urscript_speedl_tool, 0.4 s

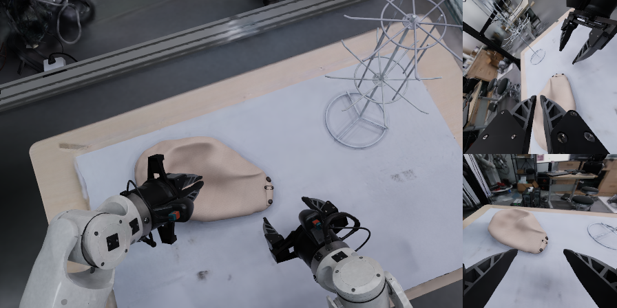R 104 1045 306, -40 59 71, 87 1 49, 82. L -63 947 336, 57 63 53, 12 58 -81, 7. Camera 1154, 0 93 38, 100 0 0

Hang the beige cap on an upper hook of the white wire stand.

speedl(in_tool([0.000, 0.000, 0.000, 0.00, 0.00, 0.00]), a=5) # right
rq_move(0) # right
speedl(in_tool([-0.101, 0.103, 0.028, -0.09, -0.10, 0.10]), a=5) # left
rq_move(44) # left
